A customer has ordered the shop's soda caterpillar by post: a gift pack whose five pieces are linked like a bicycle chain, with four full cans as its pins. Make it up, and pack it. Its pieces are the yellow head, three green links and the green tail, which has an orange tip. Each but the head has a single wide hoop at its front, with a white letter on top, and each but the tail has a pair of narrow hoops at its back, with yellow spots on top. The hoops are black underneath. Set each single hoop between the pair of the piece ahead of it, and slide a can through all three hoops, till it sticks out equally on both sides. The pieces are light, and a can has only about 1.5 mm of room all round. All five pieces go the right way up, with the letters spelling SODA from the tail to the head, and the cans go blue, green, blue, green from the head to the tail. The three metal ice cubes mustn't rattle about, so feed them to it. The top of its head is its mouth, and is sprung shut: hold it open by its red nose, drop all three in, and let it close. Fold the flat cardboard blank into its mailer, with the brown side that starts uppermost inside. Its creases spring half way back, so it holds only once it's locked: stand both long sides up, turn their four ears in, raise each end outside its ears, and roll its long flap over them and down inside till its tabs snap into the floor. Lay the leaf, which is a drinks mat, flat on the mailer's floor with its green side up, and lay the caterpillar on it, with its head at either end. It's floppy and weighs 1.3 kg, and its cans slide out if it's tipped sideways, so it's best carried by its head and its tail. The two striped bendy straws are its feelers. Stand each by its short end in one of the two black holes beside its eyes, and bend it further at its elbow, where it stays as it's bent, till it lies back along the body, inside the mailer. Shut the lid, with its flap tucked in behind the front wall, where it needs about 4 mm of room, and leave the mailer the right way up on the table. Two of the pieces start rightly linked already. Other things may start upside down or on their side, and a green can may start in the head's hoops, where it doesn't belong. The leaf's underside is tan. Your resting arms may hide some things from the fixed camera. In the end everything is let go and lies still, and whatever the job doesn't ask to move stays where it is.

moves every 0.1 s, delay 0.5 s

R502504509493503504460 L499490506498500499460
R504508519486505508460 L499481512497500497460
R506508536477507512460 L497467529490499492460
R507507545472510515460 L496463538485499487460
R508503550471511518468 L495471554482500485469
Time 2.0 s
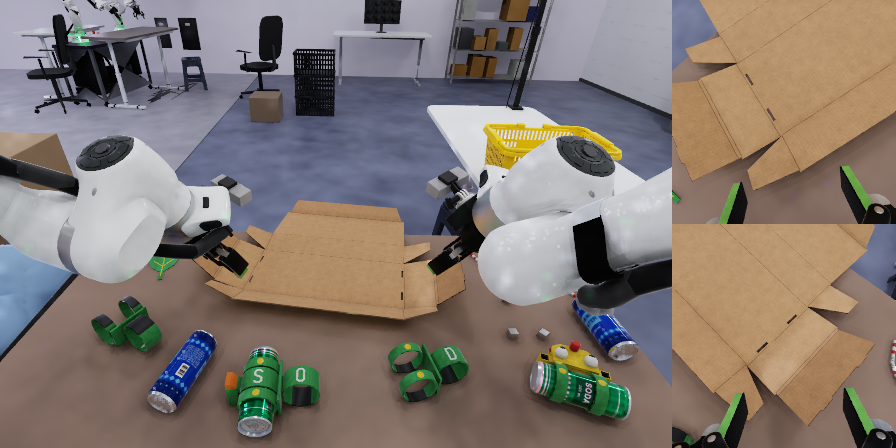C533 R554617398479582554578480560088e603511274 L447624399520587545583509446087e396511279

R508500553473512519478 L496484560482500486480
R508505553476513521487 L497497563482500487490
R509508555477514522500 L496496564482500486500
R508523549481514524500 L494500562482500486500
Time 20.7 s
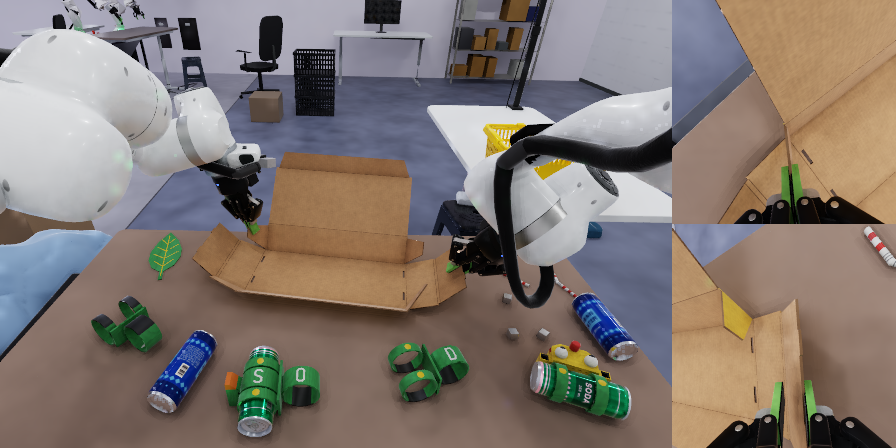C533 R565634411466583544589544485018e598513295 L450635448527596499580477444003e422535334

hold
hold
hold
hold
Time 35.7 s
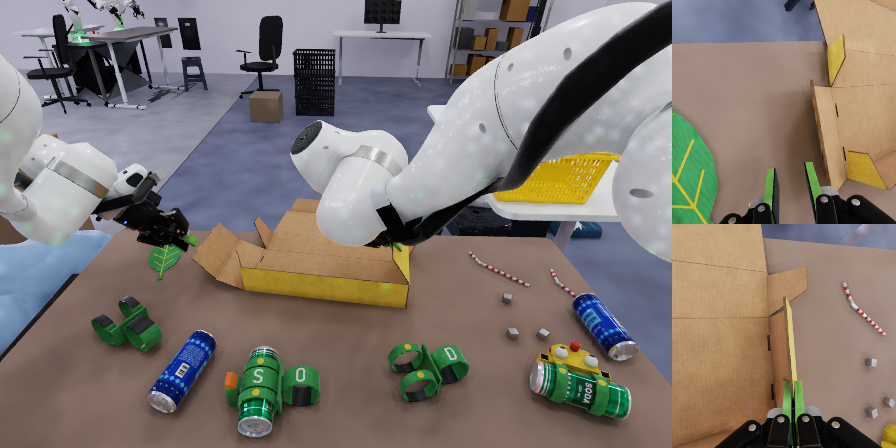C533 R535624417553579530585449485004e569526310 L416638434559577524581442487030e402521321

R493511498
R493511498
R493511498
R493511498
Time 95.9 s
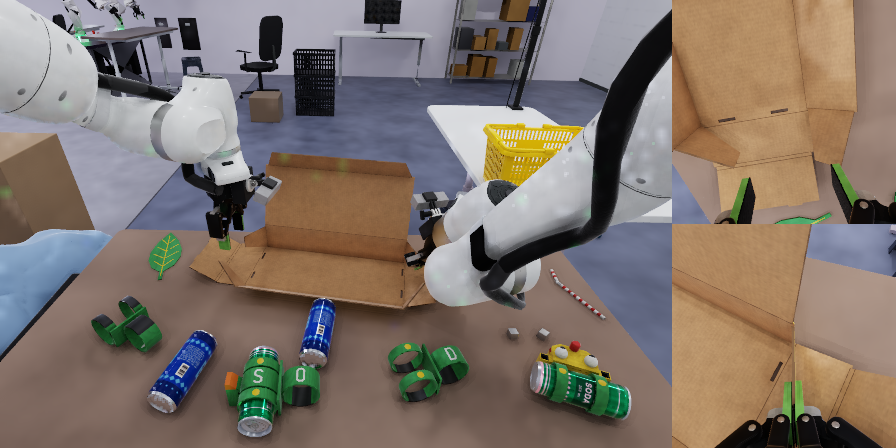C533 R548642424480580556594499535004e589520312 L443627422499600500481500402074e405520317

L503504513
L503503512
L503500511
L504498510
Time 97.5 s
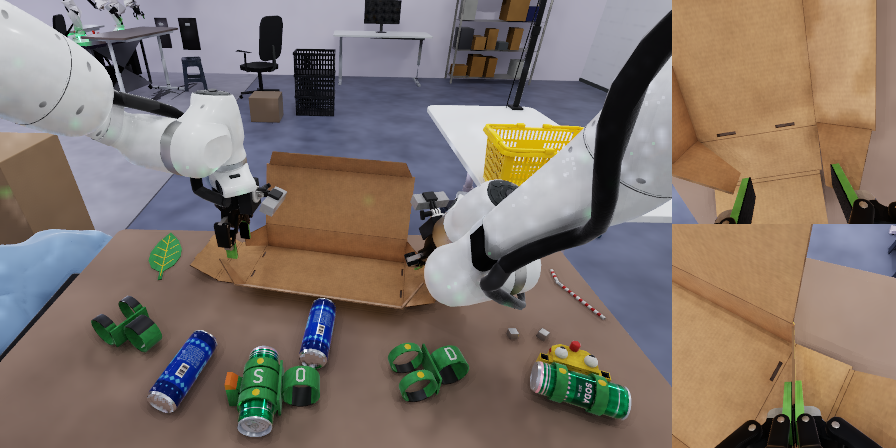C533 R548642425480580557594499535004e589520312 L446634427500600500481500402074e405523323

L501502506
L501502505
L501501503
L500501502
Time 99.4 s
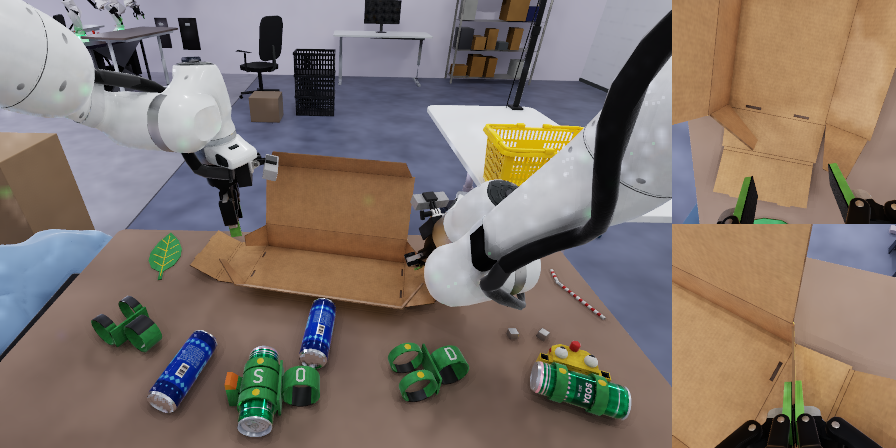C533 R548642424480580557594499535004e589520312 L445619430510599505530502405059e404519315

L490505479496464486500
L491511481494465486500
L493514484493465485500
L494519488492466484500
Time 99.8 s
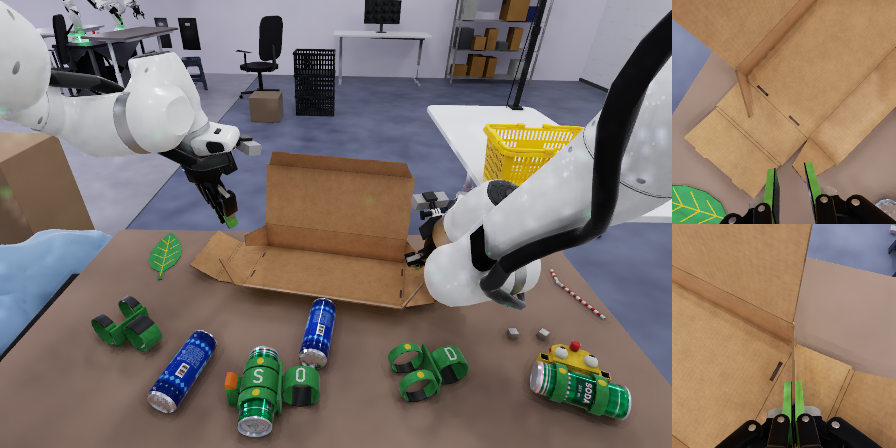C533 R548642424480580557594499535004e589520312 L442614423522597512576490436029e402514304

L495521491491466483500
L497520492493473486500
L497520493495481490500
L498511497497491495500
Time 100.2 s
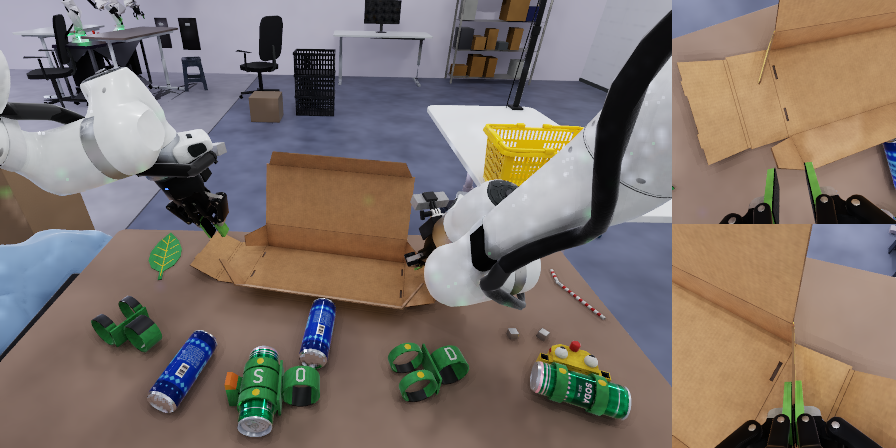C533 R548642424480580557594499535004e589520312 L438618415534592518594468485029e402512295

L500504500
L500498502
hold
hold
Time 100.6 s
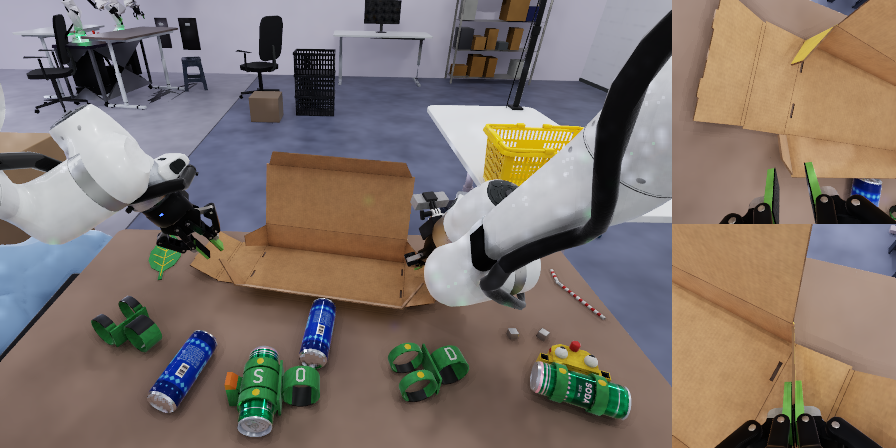C533 R548642424480580557594499535004e589520312 L436626412544587524583451526029e401512294

hold
L505511502501501502500
L511521506501503504500
L514527508501502504500
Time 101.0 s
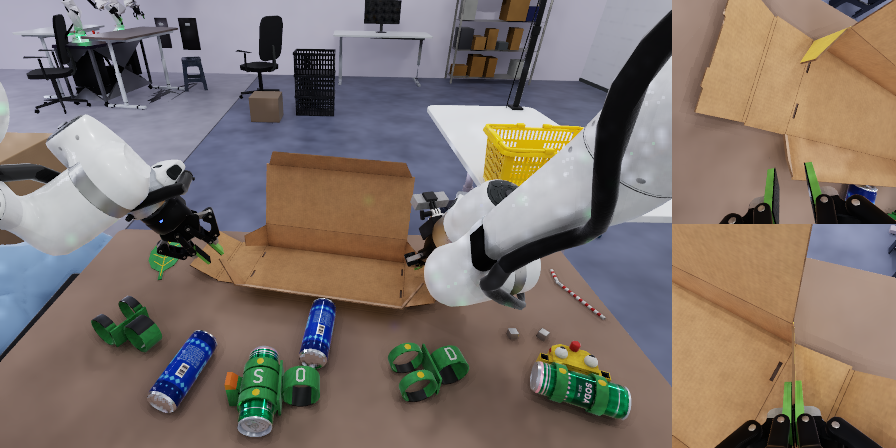C533 R548642424480580557594499535004e589520312 L436627412545586524582450528029e401512295

L511523509
L504510505501499500470
L502502502501500499470
L501498501501500499474
L500499500500500500484
L500500500500500500495
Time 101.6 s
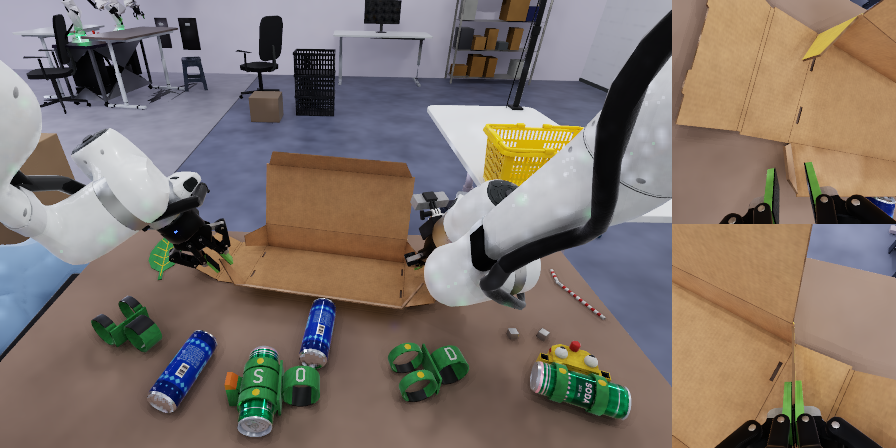C533 R548642425480580557594499535004e589520312 L440635414542588523585453525029e402514301

hold
hold
hold
hold
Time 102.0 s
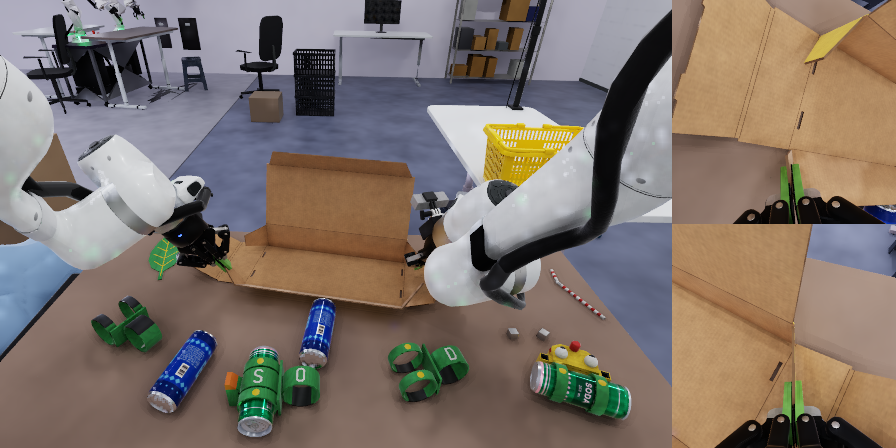C533 R548642425480580557594499535004e589520312 L441637415542588524585453525004e403514304

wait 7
R500500498 L501499499496500501497
R500500497 L502498499492500503497
R500501494500499500497 L503498498487501505497
R501501491 L502499499485502505497
R501501489499498500497 L502499499484502505497
R501500490 L502500500483502505497
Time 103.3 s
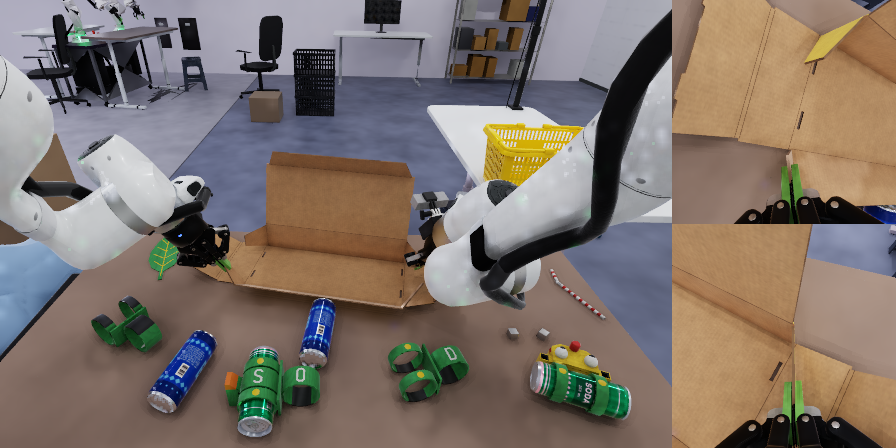C533 R548642425480580557594499535004e589520312 L441637414542588524584453526003e403514304

R501500491 L502500499483501506497
R500500491500499500497 L501501500484502506497
R500500490 L501502499484502505497
R501500490500498500497 L501502499484502505497
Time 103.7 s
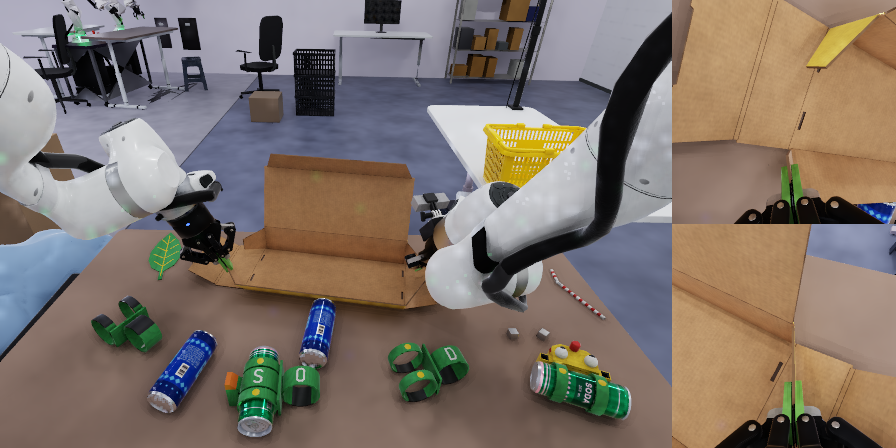C533 R548642423480580556593499535004e590520311 L443636413537593507587463531003e402516308

R501500491 L502503499483502505497
R501500491 L502503498483502505497
R500500491500499500497 L501504499484502504497
R500500490 L500504499484502504497
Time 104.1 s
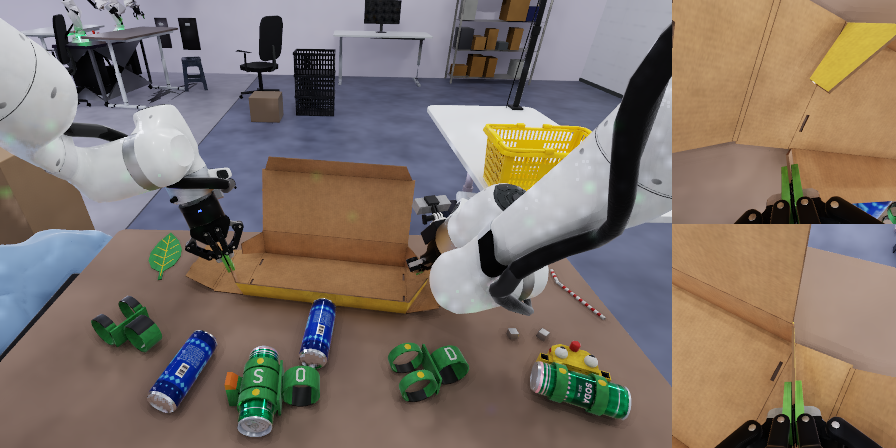C533 R548642420479580556593499537004e591519310 L444636412531594484590477536003e402520318

R501500491 L500504497487502503497
R501500491500499500497 L501503496490503503497
R500500493 L499502497495501502497
R500500495 L499501496
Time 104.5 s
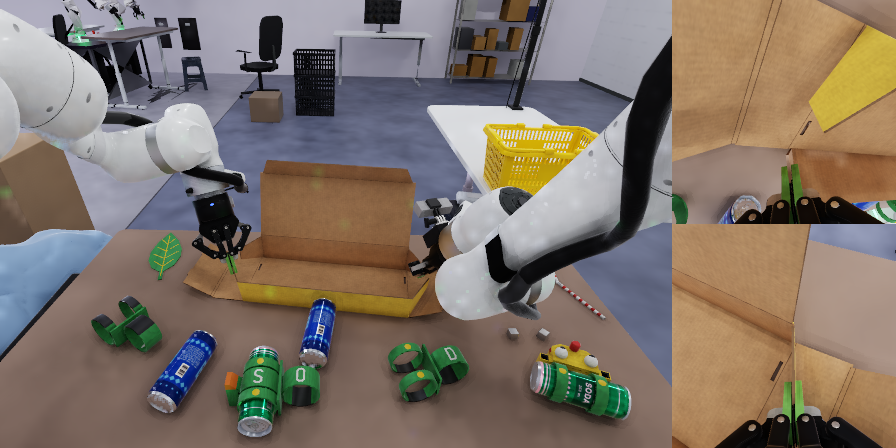C533 R549642417478580555592499539004e592518309 L445638411525589461592490538003e403527330

R500500495 L498500496501501501497
R500500495 L499500496
R500500496 L499500498
R500500498
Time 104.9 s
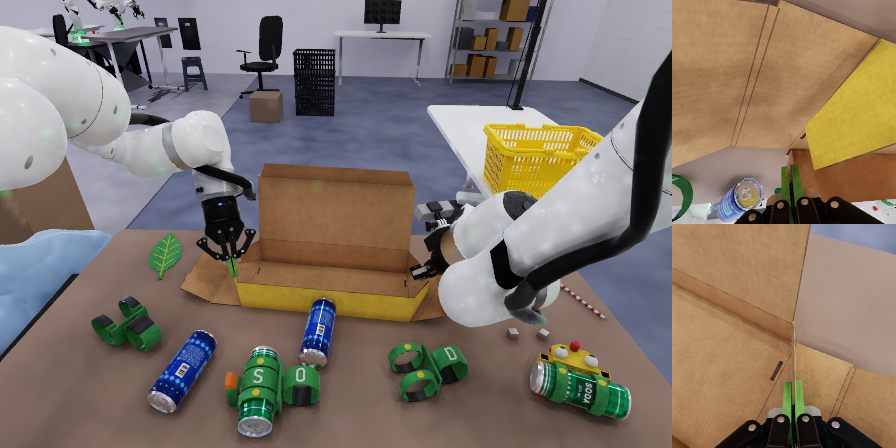C533 R549642414477580555592499540004e593518307 L446639409522581446593499536003e405535339

L498501500
L498501500
L498501500
L498500500
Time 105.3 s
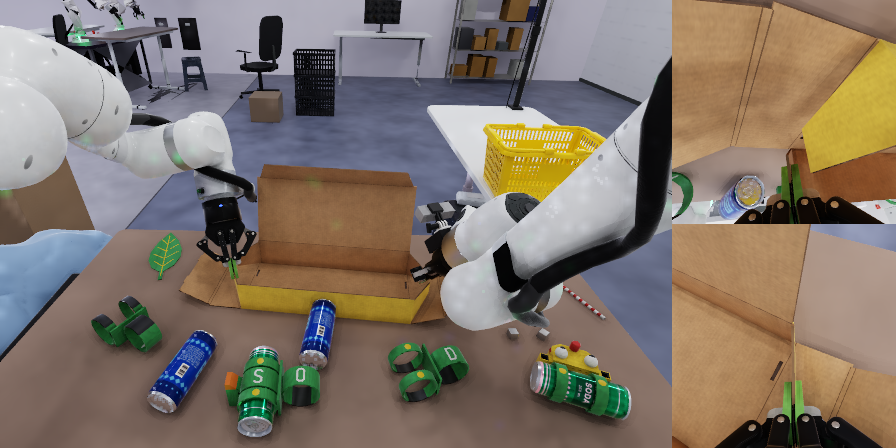C533 R549642413477580555592499540004e593517307 L446639408521581446594499534003e405535339

L498500500
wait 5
L499500500500500501518
L499500500500500501518
L500500500500500500517
L502500500500500499506
L500488503
L499476507
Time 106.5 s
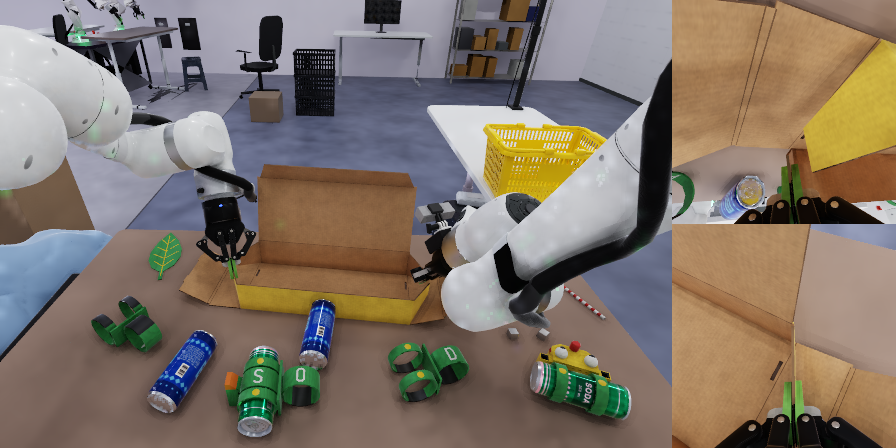C533 R549642413477580555592499540004e593517307 L446639408520582446594500535005e405535338

L499467512505505490500
L500470515509511480500
L501482515515516473512
L502490516518520470512
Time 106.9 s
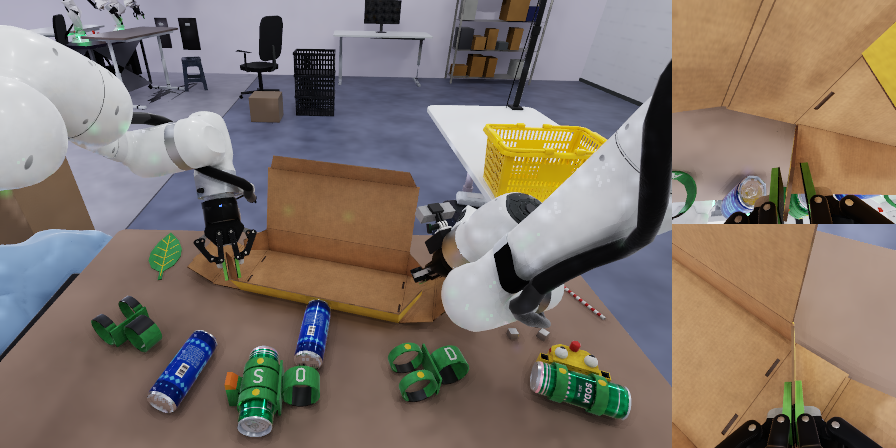C533 R549642413477580555592499540004e593517307 L445639408519582446594501534021e405534338

L505495516521521469509
L504495517522520470500
L502496519524520471500
L503497518525521472500
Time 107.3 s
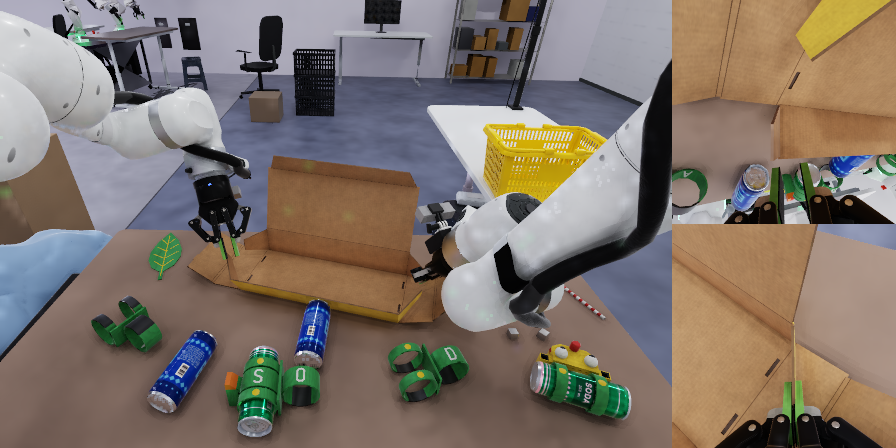C533 R549642413477580555592499540004e593517307 L445627413528582451596480522023e402532335

L504498520525521474500
L504499522526520475500
L504498524527520475500
L504497523528520476500
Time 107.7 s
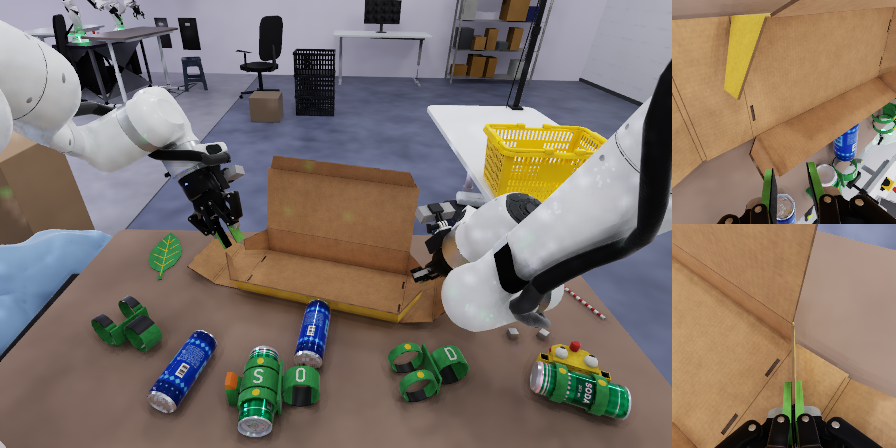C533 R549642413477580555592499540004e593517307 L445624420551578464578441480034e396529333

L503497523528520477500
L503495523528519477500
L502494521525515480500
L501495517521512484500
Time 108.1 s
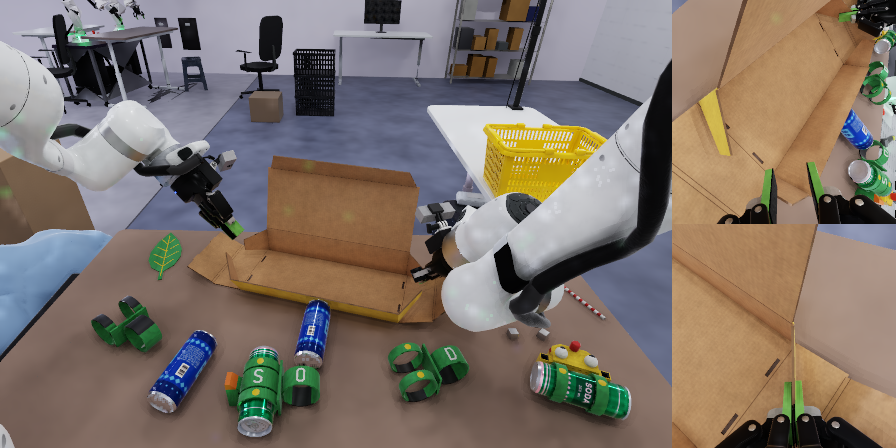C533 R549642413477580555592499540004e593517307 L446623428568568473540435435034e389532335

L502496509511506492500
L502496504502501497500
L501497501
L501498501
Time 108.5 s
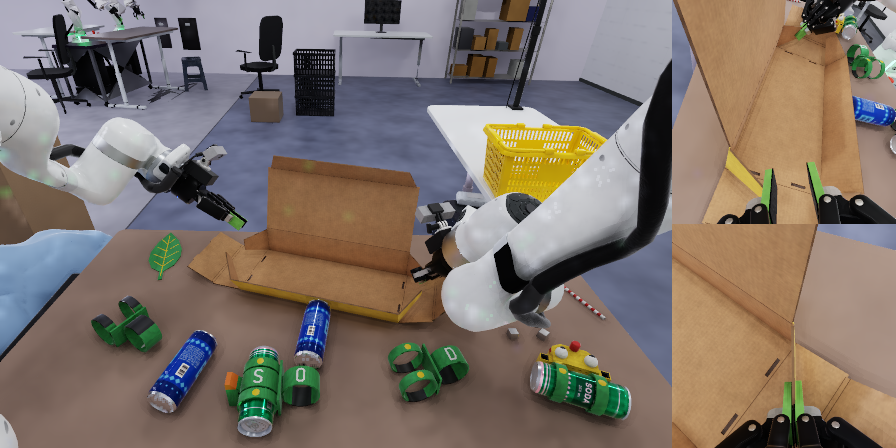C533 R549642413477580555592499540004e593517307 L447622438582552477495466406034e383540342

L501498501
L501498502
L501498502
L501498502
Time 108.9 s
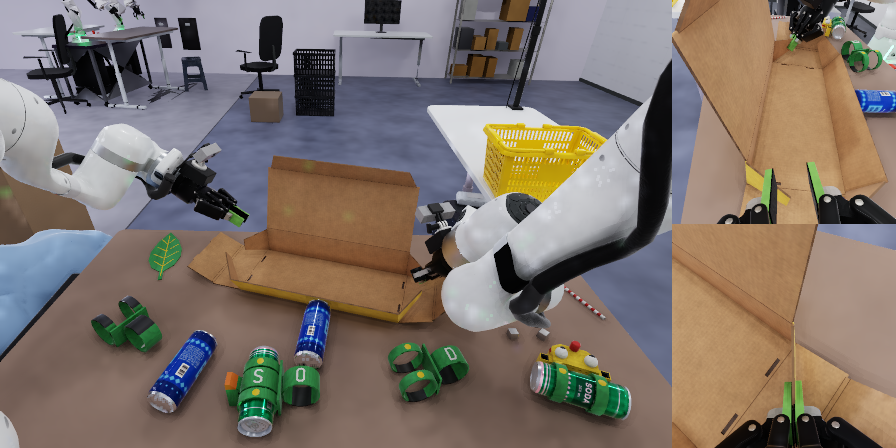C533 R549642413477580555592499540004e593517307 L447622440584549477488475404034e380543344

L501498502
L501498502
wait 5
L504501514500505499500
L509502528500509498500
L507504524499507499500
L506505523499507499500
L504497519501507500500
L504500522500507500500
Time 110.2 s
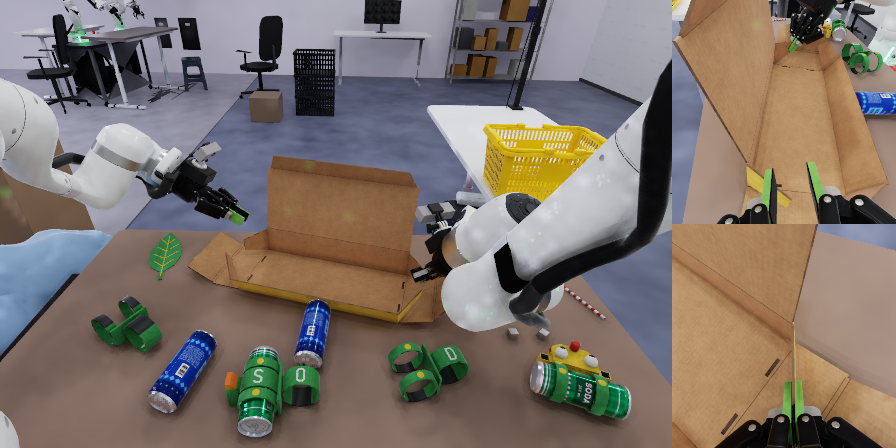C533 R549642413477580555592499540004e593517307 L447621440584548477487476404034e380545346

L505506512499504500500
L511509497
L519508489
L526513487
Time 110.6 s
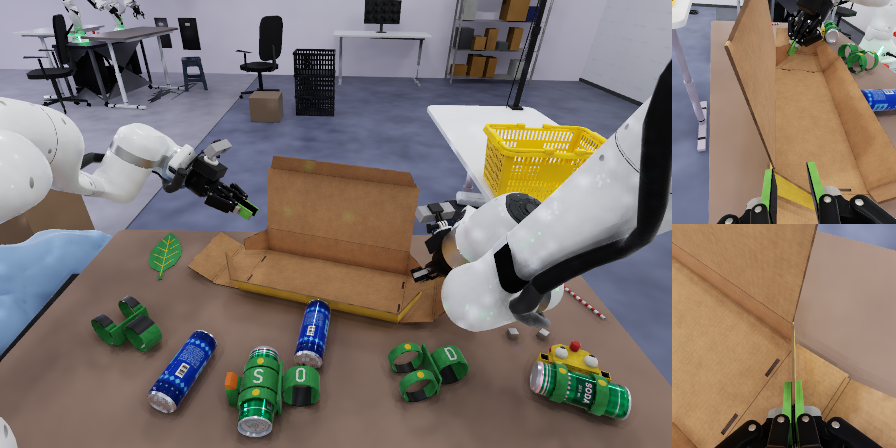C533 R549642413477580555592499540004e593517307 L450621451583546467476476406034e383563356

L525515489
L512508494
L503501497
L498498500501500501466
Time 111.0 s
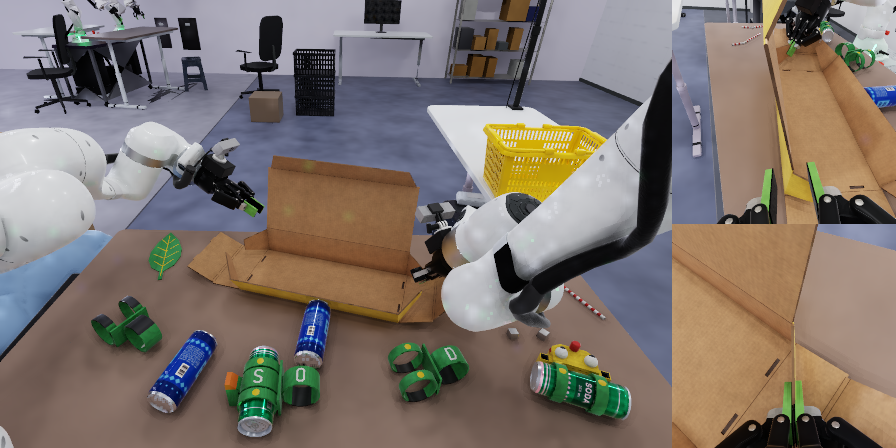C533 R549642413477580555592499540004e593517307 L454624453582545464473475407034e388575361

L499500499500500500466
L500501498500501500470
L500500499500500500480
L500500499500500500491
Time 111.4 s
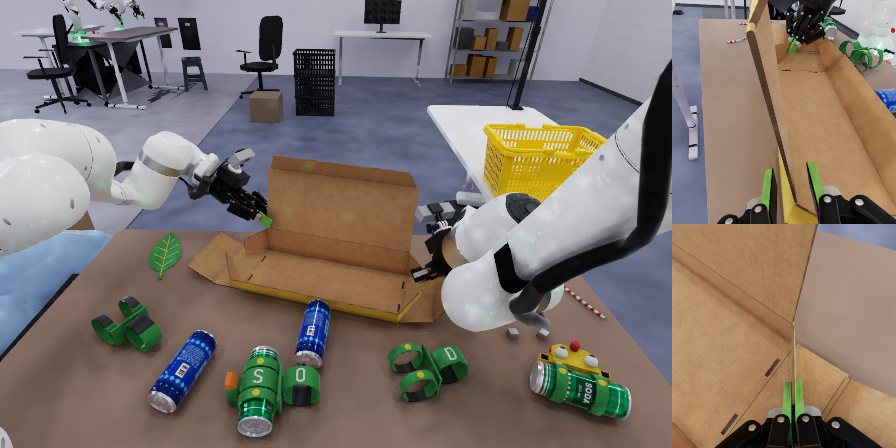C533 R549642413477580555592499540004e593517307 L462629450582545464473475407034e389569359

hold
hold
hold
hold
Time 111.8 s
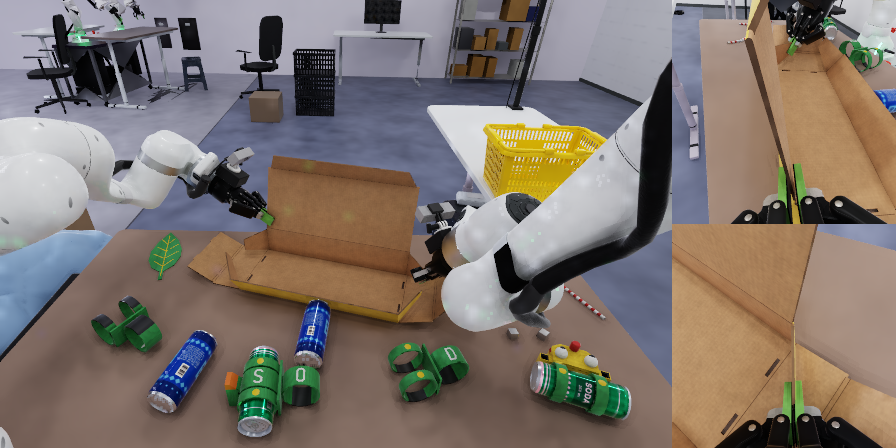C533 R549642413477580555592499540004e593517307 L462628450582545464473476407006e389568359

hold
hold
hold
hold
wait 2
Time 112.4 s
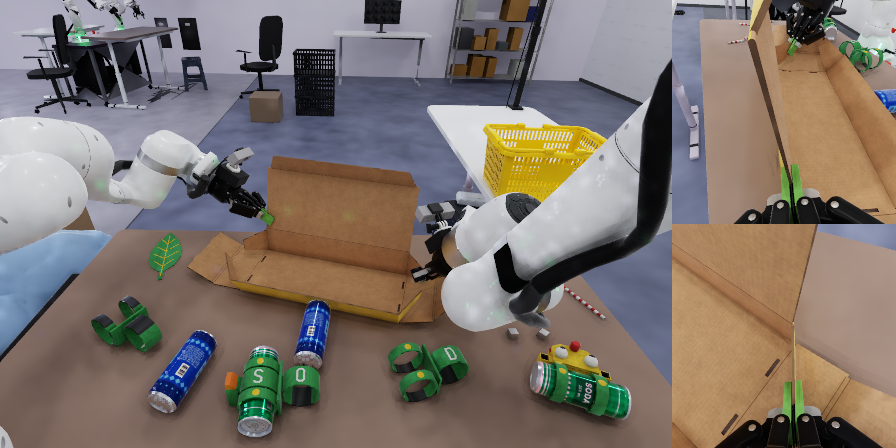C533 R549642413477580555592499540004e593517307 L462628450582545464473475407004e388568359

hold
L499500497
R500500499500499500497 L499500494500499501496
L498500491500497500496
R500500498 L497501489500496500496
R499499498 L497501488500496500496
R499499498499500501497 L497500488500496500496
R499499498 L497500488499496500496
R500499498 L497500489499496500496
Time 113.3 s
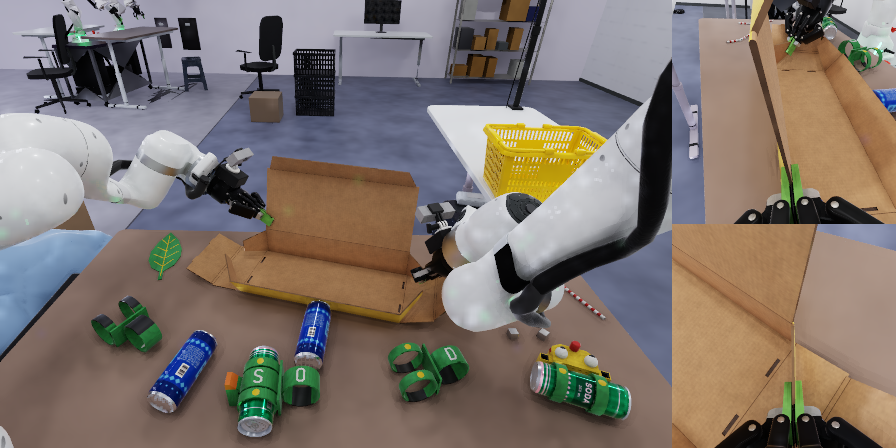C533 R549642413477580555591499541004e593517307 L461628448582546465474475407004e388565358

R499499498 L497500489500496500496
R499499498 L498500489500496500496
R499499498 L498500493
R499499497 L499500495
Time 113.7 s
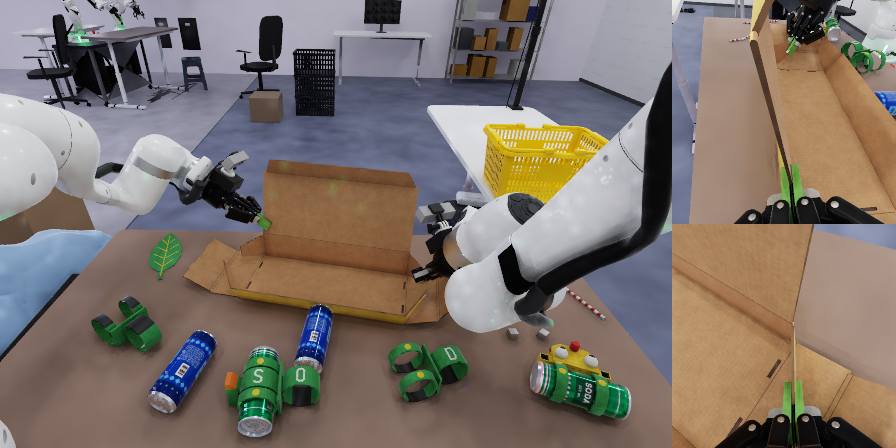C533 R549642413476580555591499541004e594517307 L460628443584546469479475406004e385555353

R499499497499500500497 L499500496500498500496
R499499498 L498500493
L499500495500497500496
L499500496
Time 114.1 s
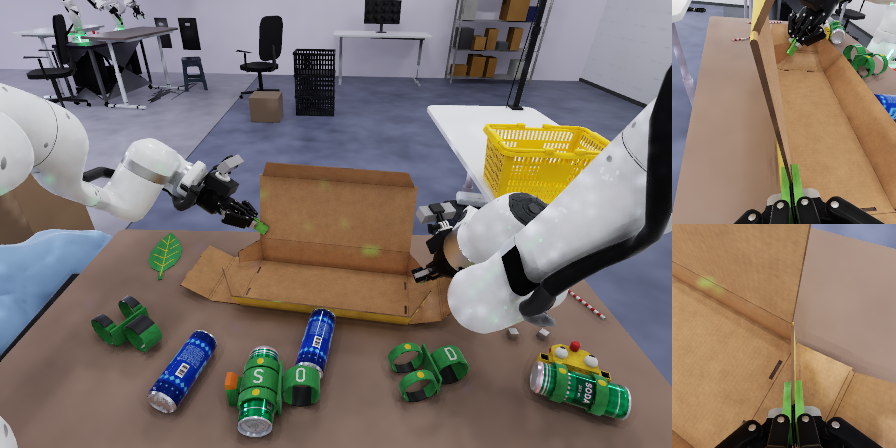C533 R549642412476580554591500541004e595517307 L459629439585545473484474405004e384549349

L499500495500498500496
L499500496
hold
hold
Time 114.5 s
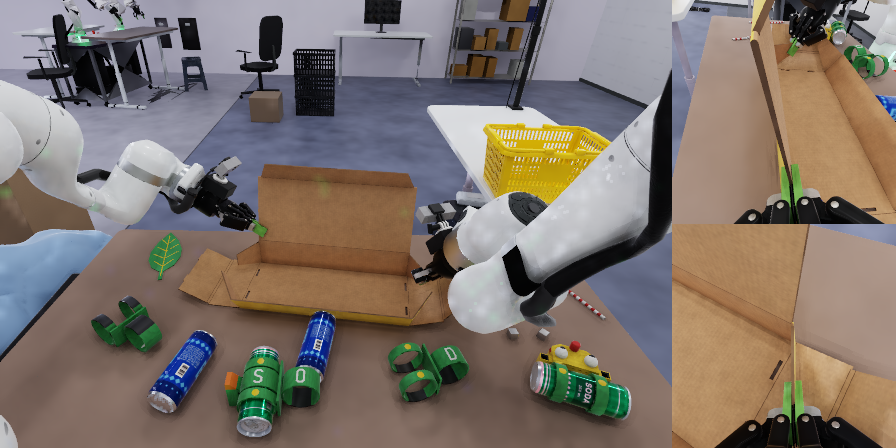C533 R549642412476581554591500541004e595517306 L459629437585546475486474405004e383546347

hold
hold
R500499500499500500519
R500499500499500500519
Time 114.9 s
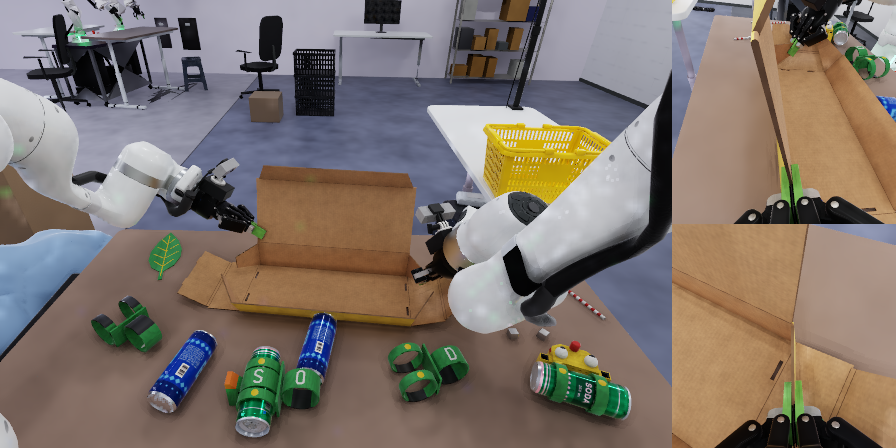C533 R549642412476581554591500541004e595517306 L459629435586546477488474404004e383543345

R500499500500500500517
R500500500501500500507
R501488496
R504475493
R488461494496505496500
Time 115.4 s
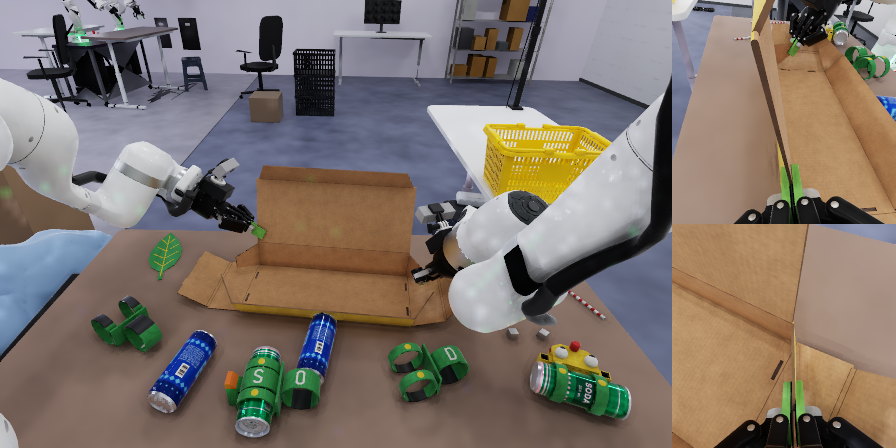C533 R549642412476581553591500541010e595517306 L459629435586546477488474404004e383543345

R467459496492509493500
R441468503489512490540
R463487505493508493540
R461498509492509492540
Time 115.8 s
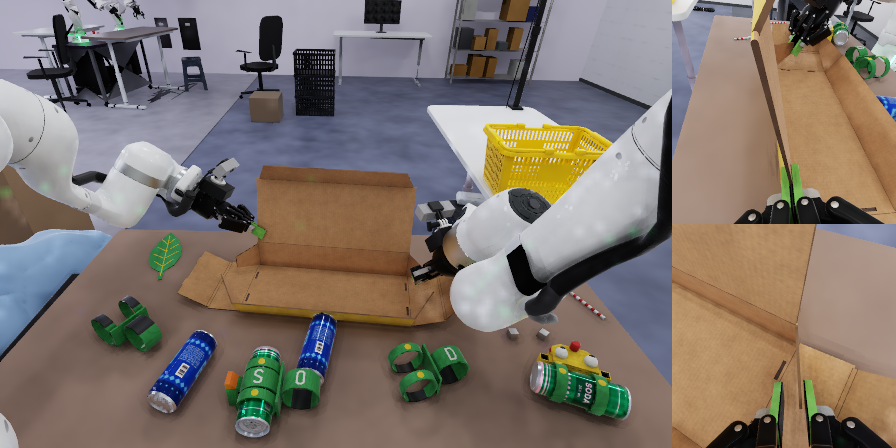C533 R548639411476581554591500541022e595516304 L459629435586546477488474404004e383543345

R450498500491513493538
R425489489489516490528
R431493472489514494519
R447503466490514497509
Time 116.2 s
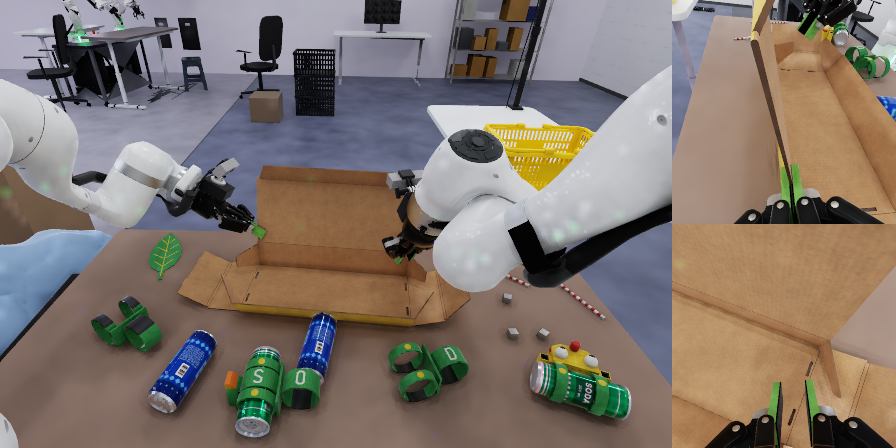C533 R532624410493588546595492529034e593514296 L459629435586546477488474404004e383543345

R457507452491513502500
R461507440491513503500
R477510433490512507500
R487514432491512509500
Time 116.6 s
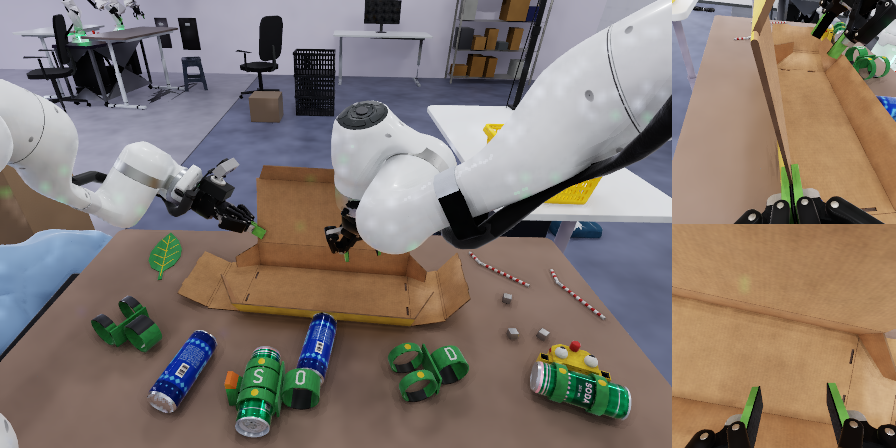C533 R512622406509593535598486513067e588518306 L459629435586546477488474404004e383543345

R494513441492510510500
R495511449494508509500
R496505475496505506500
R499503493
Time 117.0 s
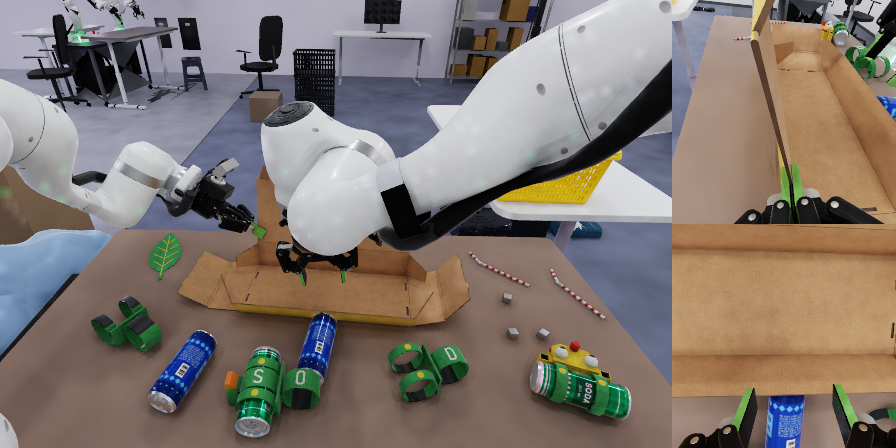C533 R494624385512597520599489495072e581521309 L459629435586546477488474404004e383543345

R499501502
R498501500
R498501499
R498501499
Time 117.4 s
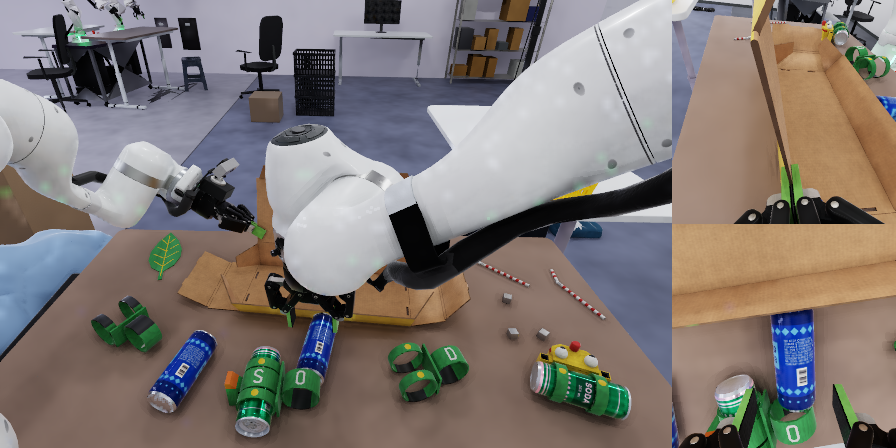C533 R491628363503600510598499482072e583516299 L459629435586546477488474404004e383543345

R498501499
R498501499
R498501499
hold
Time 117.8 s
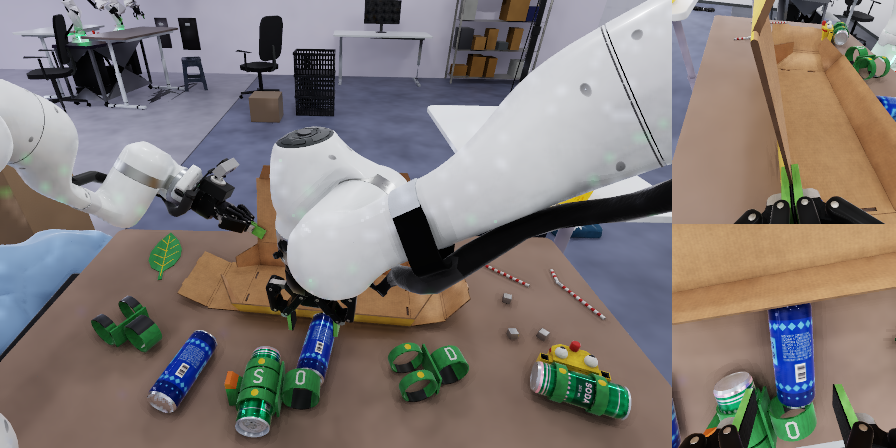C533 R491629362502600509598500481072e584516298 L459629435586546477488474404004e383543345

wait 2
R501515500
R502530500
R502531501
R501528502
R500525502
R500522500
R500516502
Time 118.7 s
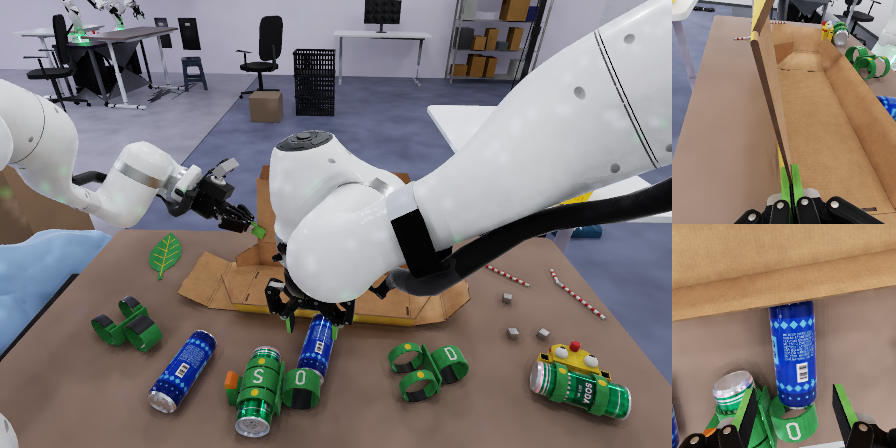C533 R491632362501600508598500481072e583517300 L459629435586546477488474404004e383543345

R501508503
R500508501
R500508500
R501502501
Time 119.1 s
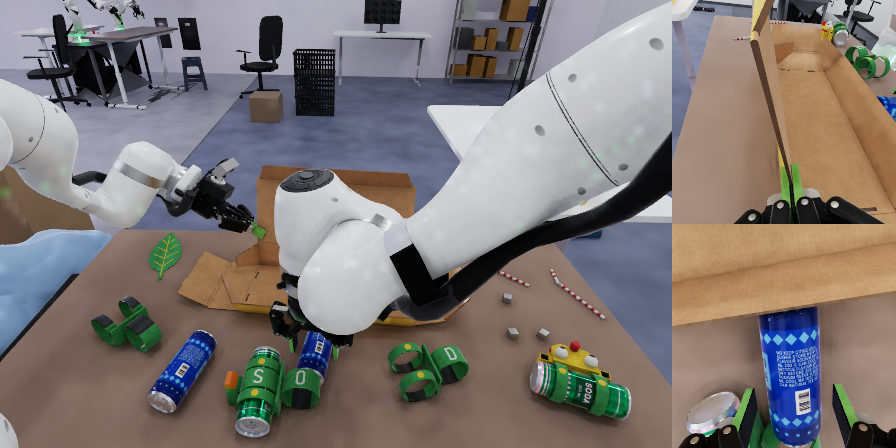C533 R491646362501600508598500481072e581520306 L459629435586546477488474404004e383543345

hold
R501499500501500500460
R501499500501500500460
R501500500500500499460
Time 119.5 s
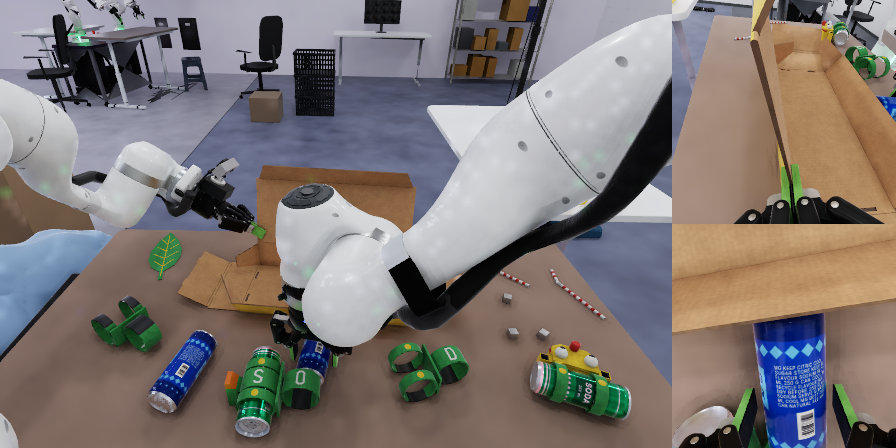C533 R491649362501600508598500481072e579521309 L459629435586546477488474404004e383543345

R501500500500500499460
R501500500500500500460
R501500500501500500460
R501500504501499500460
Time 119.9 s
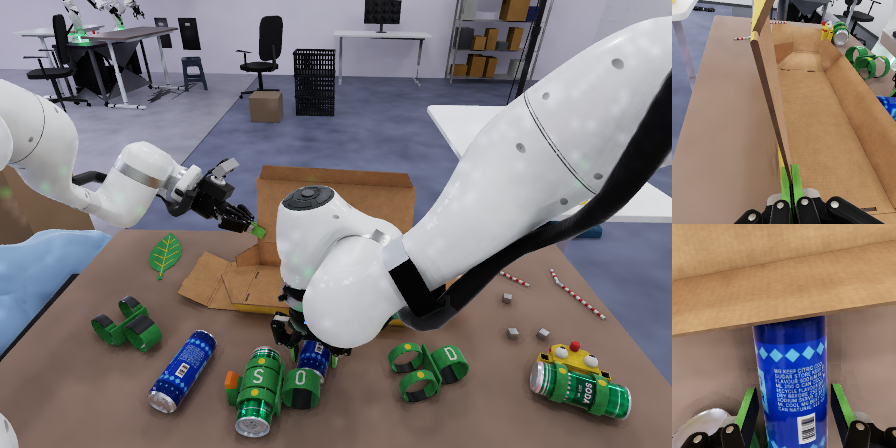C533 R491649362501600508598501481064e579521309 L459629435586546477488474404004e383543345

R502500507
R502499512500498500490
R502500515500497500490
R502500511
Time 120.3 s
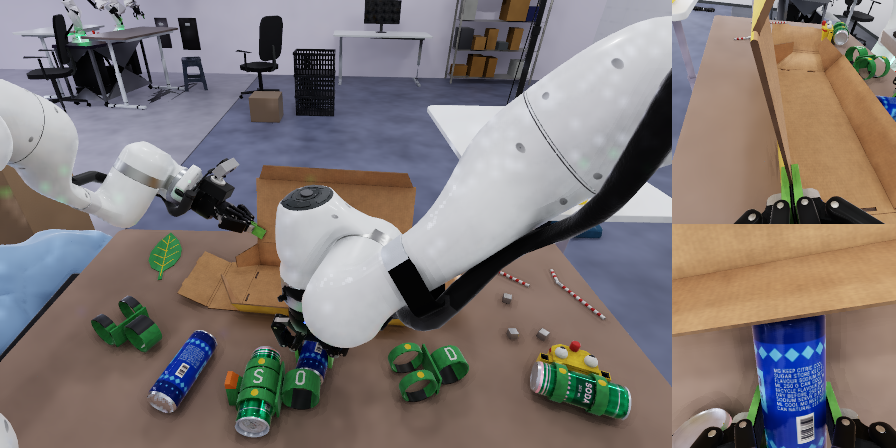C533 R492649362502600508598500481054e579521309 L459629435586546477488474404004e383543345

R502499508500498500490
R502499508
R502499510501498500490
R501499509
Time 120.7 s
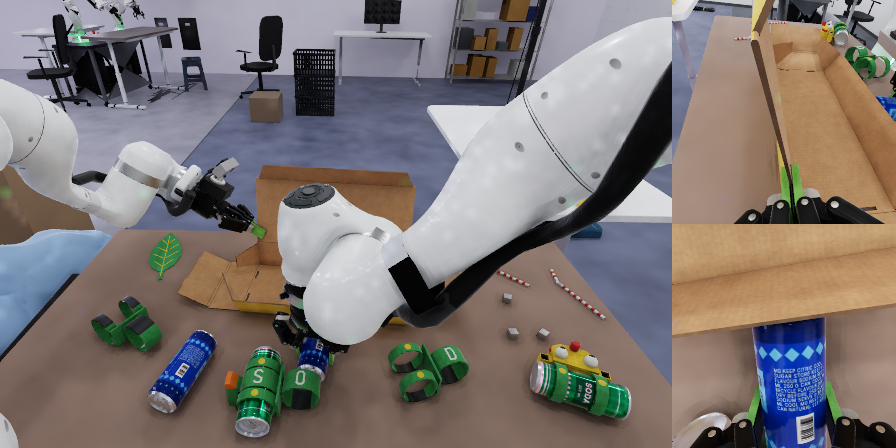C533 R492649365501600508599500484054e579522310 L459628435586546477488474404004e383543345

R501499508501498500490
R501499510
R501499509
R501500506
